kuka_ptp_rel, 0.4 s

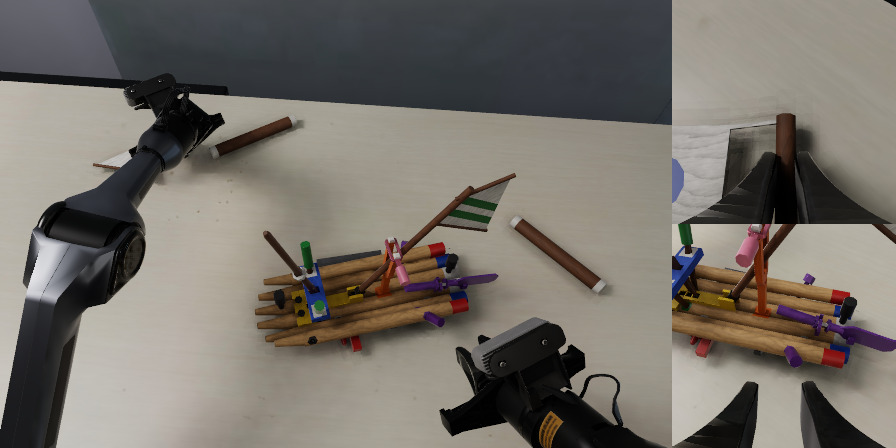R joints 33 53 -11 -76 -5 75, 216 -169 151, 72 41 -56, 50 -87 1, 23. L joints -12 146 -124 32 48 -62, 606 327 28, 49 40 -77, 62 -78 -2, 10. Camera -8 -31 734, 55 6 -83, 10 -99 0

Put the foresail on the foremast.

R: GRIP(23.2)
L: PTP_REL {A1 -1.25, A2 -22.49, A3 29.12, A4 2.08, A5 -5.66, A6 0.82}
L: GRIP(0.0)
